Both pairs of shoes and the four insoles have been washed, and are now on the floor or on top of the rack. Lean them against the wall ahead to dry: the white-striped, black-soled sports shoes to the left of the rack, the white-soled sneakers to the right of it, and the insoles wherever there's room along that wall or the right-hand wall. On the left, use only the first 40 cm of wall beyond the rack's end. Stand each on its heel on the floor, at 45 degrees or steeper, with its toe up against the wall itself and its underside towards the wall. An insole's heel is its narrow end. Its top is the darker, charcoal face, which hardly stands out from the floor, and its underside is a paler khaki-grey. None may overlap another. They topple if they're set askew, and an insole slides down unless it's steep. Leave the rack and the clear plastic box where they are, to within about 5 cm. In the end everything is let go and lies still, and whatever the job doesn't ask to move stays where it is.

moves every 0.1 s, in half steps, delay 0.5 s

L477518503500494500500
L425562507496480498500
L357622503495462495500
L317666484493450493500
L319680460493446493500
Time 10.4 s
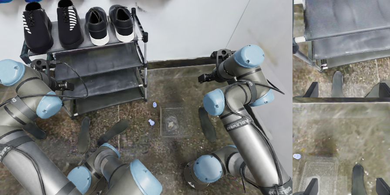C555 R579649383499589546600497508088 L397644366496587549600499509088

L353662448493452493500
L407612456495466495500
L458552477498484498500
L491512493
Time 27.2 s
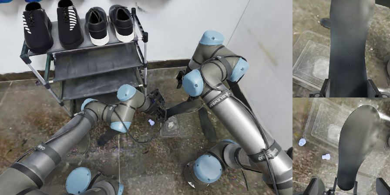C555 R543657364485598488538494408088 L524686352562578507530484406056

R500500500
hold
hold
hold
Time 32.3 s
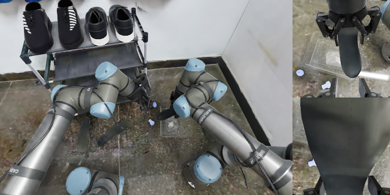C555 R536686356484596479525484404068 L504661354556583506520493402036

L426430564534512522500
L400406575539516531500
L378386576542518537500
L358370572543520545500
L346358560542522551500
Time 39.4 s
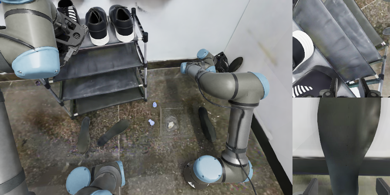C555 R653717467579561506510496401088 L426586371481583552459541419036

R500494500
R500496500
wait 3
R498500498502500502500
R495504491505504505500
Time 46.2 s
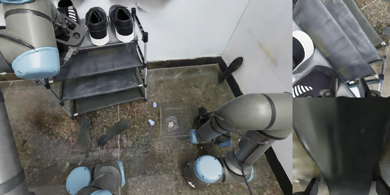C555 R603751381499591542400500499088 L426586371481583552459541419036

R500494500
R500494502
R500494504
R500492502
R500490502
R500492502
hold
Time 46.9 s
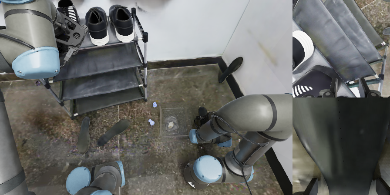C555 R603751381499591542400500499088 L426586371481583552459541419036

hold
hold
hold
hold
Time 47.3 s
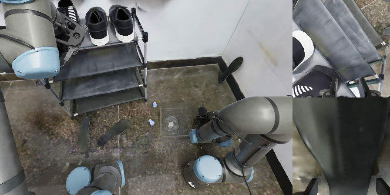C555 R603750381499591542400500498088 L426586371481583552459541419036

R500500500500500500489
R500500500500500500489
R500500500500500500480
R500500500500500500491
R500500500500500500484
R500500500500500500492
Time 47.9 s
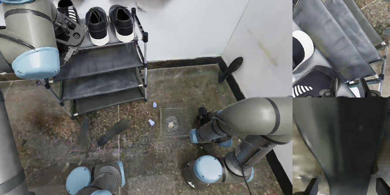C555 R603749381499591542400500499088 L426586371481583552459541419036

R500500500500500500493
R500502500500500500494
R500500500
R500498500
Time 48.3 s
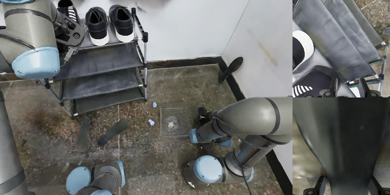C555 R603749381499591542400500499068 L426586371481583552459541419036

R500492498
R500488500
R500466500
R502448502500498498490
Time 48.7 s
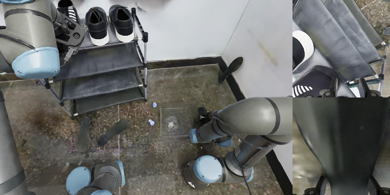C555 R603749381499591543400500499066 L426586371481583552459541419036

R511426511499490490490
R518424520496482481490
R525434525495476475490
R527448525493474473490
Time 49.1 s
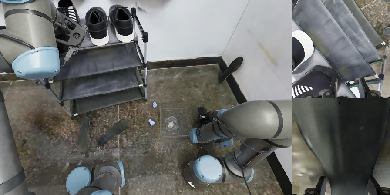C555 R603747381499591542400500499066 L426586371481583552459541419036

R529456524493472473490
R527454523491472473490
R524456517493476475490
R522458515493478477490
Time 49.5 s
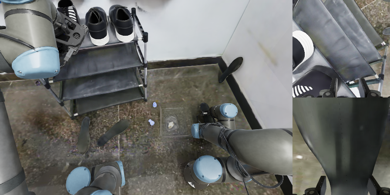C555 R606734384504591541401509489066 L426586371481583552459541419036

R513476508495488487490
R506490503498494496490
hold
hold
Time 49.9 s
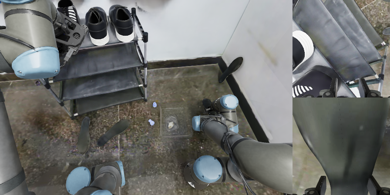C555 R611725388513592537407525472066 L426586371481583552459541419036

hold
hold
R504500502498500498490
R511500511497496494490
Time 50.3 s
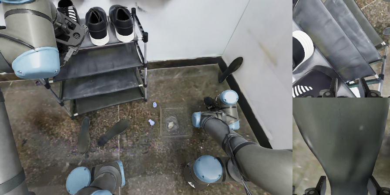C555 R612722389516592537410529466066 L426586371481583552459541419036

R523498523494490485490
R534496534493482477490
R545494546489476471490
R554494555484472466490
R563494562480470461490
R568494567477468459490
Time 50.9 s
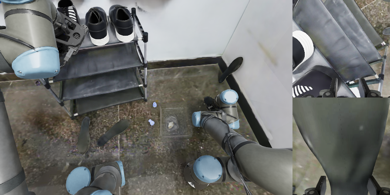C555 R614722391519592536413532464066 L426586371481583552459541419036

R574494569473466456490
R576496572469464454490
R576498572465462454490
R574502571463462455490
